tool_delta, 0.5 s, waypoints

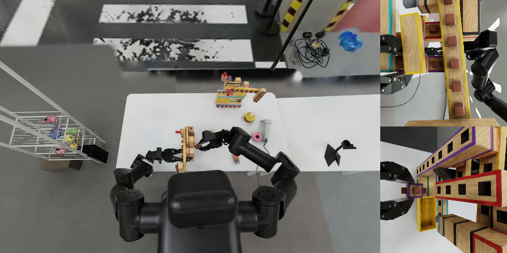R 63 1219 343, -58 81 -2, -2 1 100, 31. L -2 1196 277, 100 0 2, 2 1 -100, 31. Camera 1337, -1 93 37, 100 1 0

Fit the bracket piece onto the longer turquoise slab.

R518500510500501499469 L498502499500499499469
